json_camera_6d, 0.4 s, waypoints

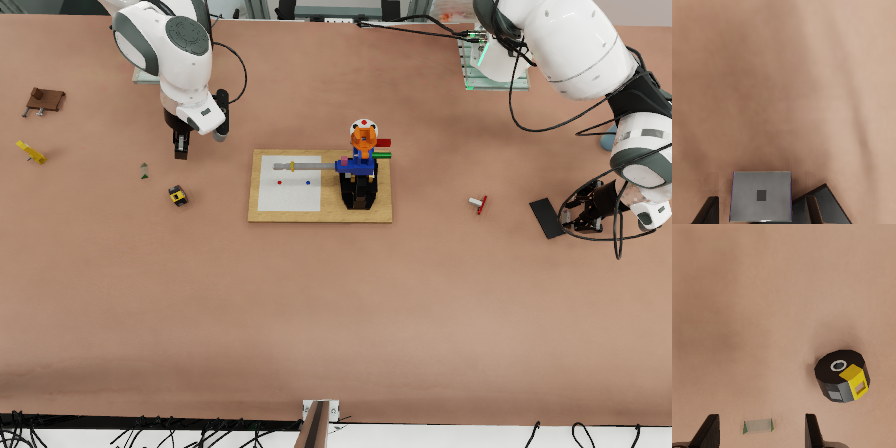R -387 -193 904, -39 36 85, 11 93 -34, 55. L 624 -22 973, -18 28 94, -26 91 -32, 56. Camera 936, 0 -32 -95
{"right": {"position": [-0.387, -0.193, 0.904], "rotation": [0.915, 0.043, 0.401, 0.107, 0.933, -0.344], "gripper": 0.055}, "left": {"position": [0.624, -0.022, 0.973], "rotation": [0.951, 0.297, 0.088, -0.255, 0.912, -0.320], "gripper": 0.056}}

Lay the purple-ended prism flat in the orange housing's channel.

{"right": {"position": [-0.481, -0.176, 0.966], "rotation": [0.797, 0.111, 0.593, 0.123, 0.933, -0.339], "gripper": 0.056}, "left": {"position": [0.625, -0.022, 0.974], "rotation": [0.952, 0.294, 0.087, -0.253, 0.914, -0.317], "gripper": 0.056}}
